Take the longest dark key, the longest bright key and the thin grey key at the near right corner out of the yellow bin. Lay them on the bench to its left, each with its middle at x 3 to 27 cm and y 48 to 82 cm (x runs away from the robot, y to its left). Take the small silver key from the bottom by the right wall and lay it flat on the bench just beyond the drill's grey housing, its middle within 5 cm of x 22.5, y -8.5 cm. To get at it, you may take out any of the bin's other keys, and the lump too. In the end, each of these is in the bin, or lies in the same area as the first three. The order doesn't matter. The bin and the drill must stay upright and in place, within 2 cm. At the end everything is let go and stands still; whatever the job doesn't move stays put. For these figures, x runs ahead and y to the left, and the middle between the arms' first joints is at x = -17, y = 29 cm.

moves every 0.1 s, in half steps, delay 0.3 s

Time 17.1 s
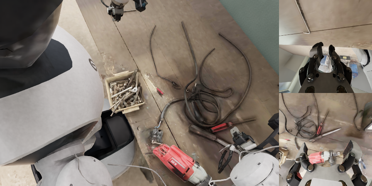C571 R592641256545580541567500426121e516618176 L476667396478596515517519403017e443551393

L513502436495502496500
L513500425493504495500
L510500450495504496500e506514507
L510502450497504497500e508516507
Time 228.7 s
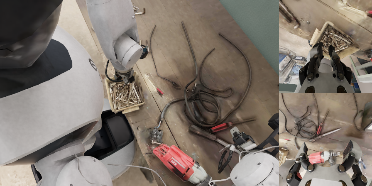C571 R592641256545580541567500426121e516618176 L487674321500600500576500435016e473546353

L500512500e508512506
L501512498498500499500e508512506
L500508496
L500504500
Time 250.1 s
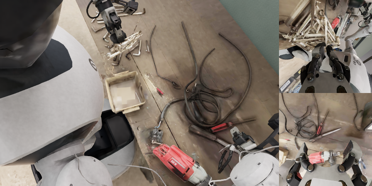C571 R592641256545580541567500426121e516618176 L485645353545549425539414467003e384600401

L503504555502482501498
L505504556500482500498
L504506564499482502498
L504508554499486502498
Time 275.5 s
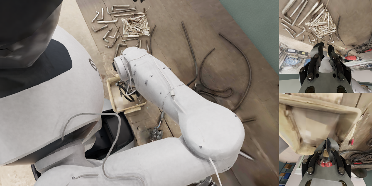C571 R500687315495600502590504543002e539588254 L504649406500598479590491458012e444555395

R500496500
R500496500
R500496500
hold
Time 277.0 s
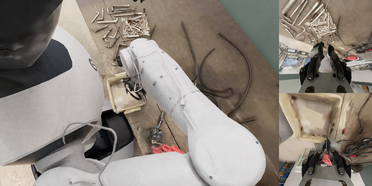C571 R507673312495600502590504544002e540580243 L504649406500598479590491458012e444555395

R543500474
R540502475
R552502467500502500499
R566500460
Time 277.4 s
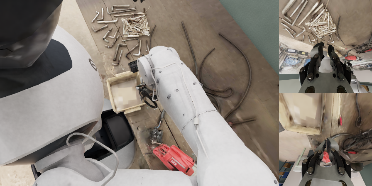C571 R519672305495600502590504543002e541578231 L504649406500598479590491458012e444555395

R542500476
R541502474501504498499
R552502463e494494461
R562502454498506499499e492494456
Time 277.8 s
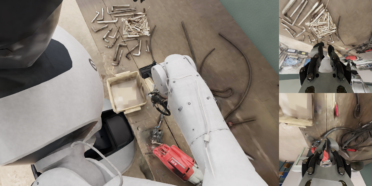C571 R529672299495600503591504542002e540578223 L504649406500598479590491458012e444555395

R541500474
R538502470
R547504459
R560506449
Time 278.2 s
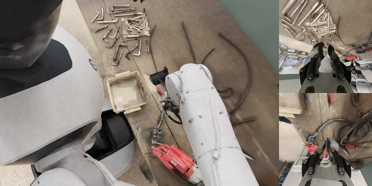C571 R538672292495600502592503540002e539577216 L504649406500598479590491458012e444555395

R536504469
R533504468500504500499
R542506457
R555508445500506500499
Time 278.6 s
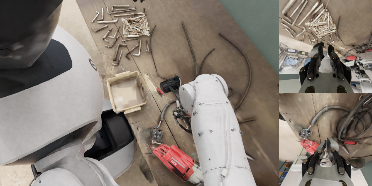C571 R546672285495600502592503540002e538579209 L504649406500598479590491458012e444555395

R533506466
R530506463
R538506451
R548510440
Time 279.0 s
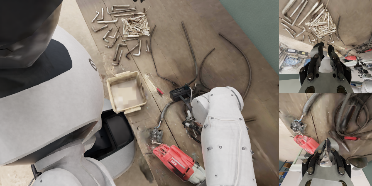C571 R554673277495600502592503538002e536581202 L504649406500598479590491458012e444555395

R530506465
R528506464500504500499
R539508451
R549510438500506500499
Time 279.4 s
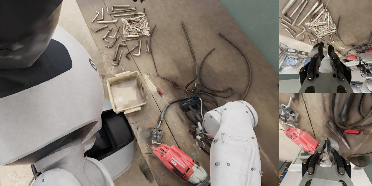C571 R561674268495600502592503538002e534583196 L504649406500598479590491458012e444555395

R529506462
R527516466
R535526456
R536532448
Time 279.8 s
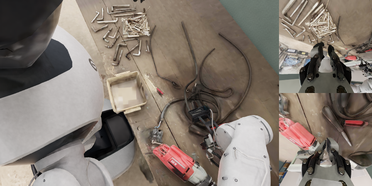C571 R568675259495600503593503537002e532585192 L504649406500598479590491458012e444555395

R521546465
R510554480
R502554486
R502538490
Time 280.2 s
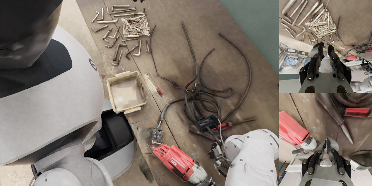C571 R575680252496600503593502537002e531588189 L504649406500598479590491458012e444555395

R502530496
R502528501
R499526502
R498522499
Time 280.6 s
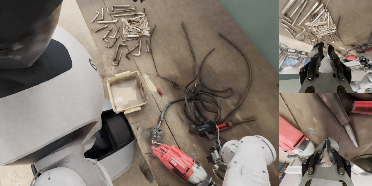C571 R576688250495600503593503537002e532591190 L504649406500598479590491458012e444555395

R500516500
R500514500
R500514500
R500516500
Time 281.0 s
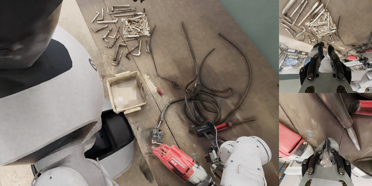C571 R575692250495600503593503537002e532592191 L504649406500598479590491458012e444555395

R500514500e506494511
R499510502e506490511
R503504497
R503502499
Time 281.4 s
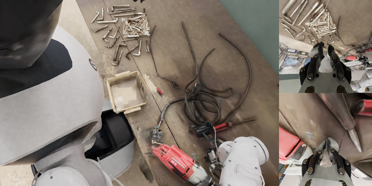C571 R575695250495600504593503537002e533593192 L504649406500598479590491458012e444555395

hold
hold
hold
hold
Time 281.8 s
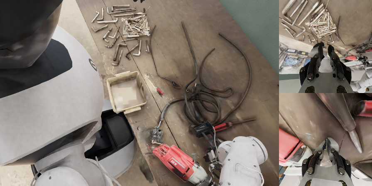C571 R575695250495600503593503537002e533592193 L504649406500598479590491458012e444555395

hold
hold
R500500500500502500515
R500500500500502500515
R501500498500500500512
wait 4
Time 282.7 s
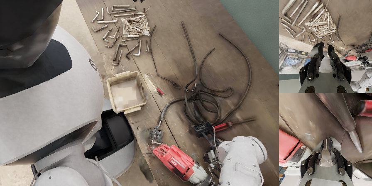C571 R576695250495600503593503536016e533591192 L504649406500598479590491458012e444555395

R500472500
R500446500
R505418504
R507406505
R516396509
R523392512
